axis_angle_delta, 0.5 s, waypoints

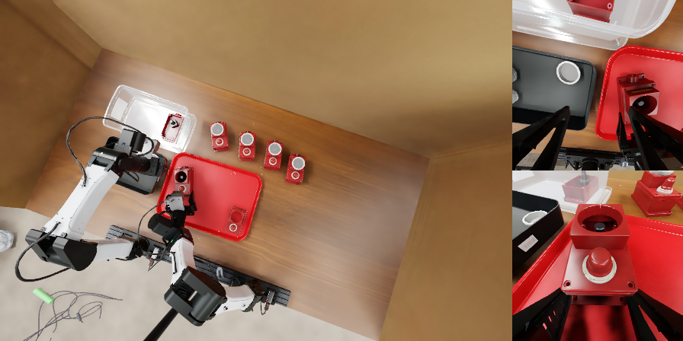R 260 163 21, 77 29 -57, 36 -93 0, 67. L 330 278 117, 5 -1 -100, 18 -98 2, 81. Camera 365 -132 944, 10 4 -99, 34 -94 0

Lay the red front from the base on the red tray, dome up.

right position: 0.0 0.0 0.0; rotation: -0.80 0.57 0.17 0.1; gripper: 2.6
left position: 0.4 -7.3 -0.2; rotation: 0.05 0.34 0.94 9.1; gripper: 8.2
